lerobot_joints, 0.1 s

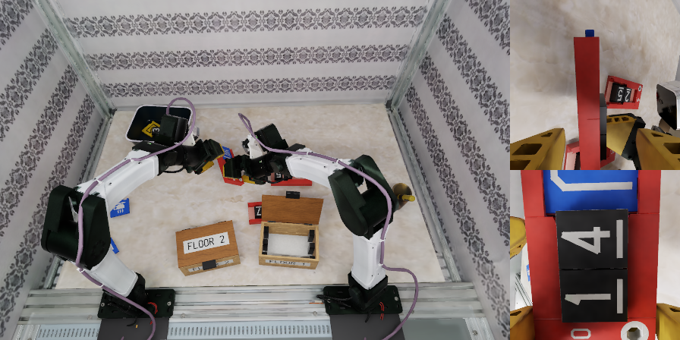R joints 34 110 73 -14 -37 36, 342 39 104, 10 78 -62, 24 -63 -74, 70. L joints -20 94 67 -23 26 -49, 380 95 150, 41 -59 -69, 18 -69 70, 44. Camera -167 -41 893, 56 2 -83, -1 -100 -3
{"right_j1.pos": 33.5, "right_j2.pos": 110.3, "right_j3.pos": 73.4, "right_j4.pos": -13.7, "right_j5.pos": -36.8, "right_j6.pos": 36.3, "right_grip.pos": 75, "left_j1.pos": -20.1, "left_j2.pos": 93.5, "left_j3.pos": 66.9, "left_j4.pos": -22.8, "left_j5.pos": 25.7, "left_j6.pos": -49.3, "left_grip.pos": 47}

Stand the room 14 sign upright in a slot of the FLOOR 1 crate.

{"right_j1.pos": 33.5, "right_j2.pos": 110.3, "right_j3.pos": 73.4, "right_j4.pos": -13.7, "right_j5.pos": -36.8, "right_j6.pos": 36.3, "right_grip.pos": 64, "left_j1.pos": -20.5, "left_j2.pos": 94.5, "left_j3.pos": 65.8, "left_j4.pos": -20.7, "left_j5.pos": 25.5, "left_j6.pos": -49.9, "left_grip.pos": 48}
